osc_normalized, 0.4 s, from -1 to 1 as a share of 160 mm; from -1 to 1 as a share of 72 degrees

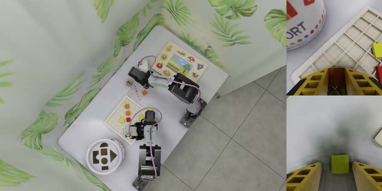R 399 -231 15, 36 -32 -88, -70 -71 -3, 47. L 230 105 21, 49 51 -71, 72 -69 0, 25. Camera 155 66 1352, 11 -14 -98, -78 -62 0

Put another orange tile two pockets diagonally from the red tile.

[0.002, 0.000, 0.002, 0.000, 0.000, 0.000, -0.01, 0.000, 0.001, 0.001, 0.000, 0.000, 0.000, 0.55]
